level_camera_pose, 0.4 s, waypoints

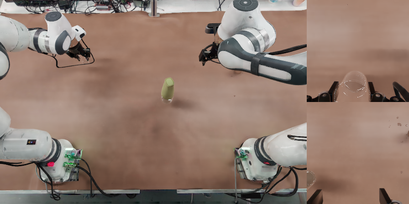R 280 750 468, 3 100 3, 100 -3 2, 83. L -434 957 634, 0 100 5, 100 0 4, 47. Camera 1043, 0 94 34, 100 0 0
R570687367503600503600497502083 L391739408500600505600500504047

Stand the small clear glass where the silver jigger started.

R543683356500600500600500501083 L357740416500600507600500501006
